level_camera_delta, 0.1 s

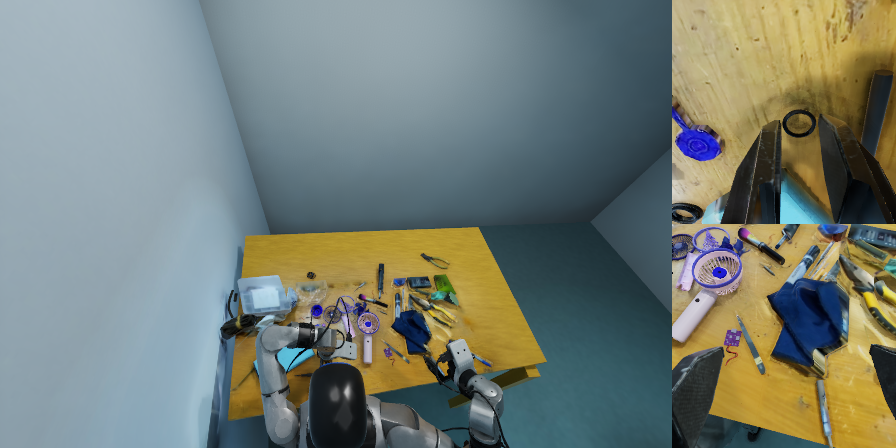R 289 824 223, -31 60 73, 93 4 37, 82. L -33 967 245, -1 100 -1, -5 -1 -100, 18. Camera 990, 0 76 65, 100 1 0

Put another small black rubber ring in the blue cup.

R500500500 L496460518500503500493
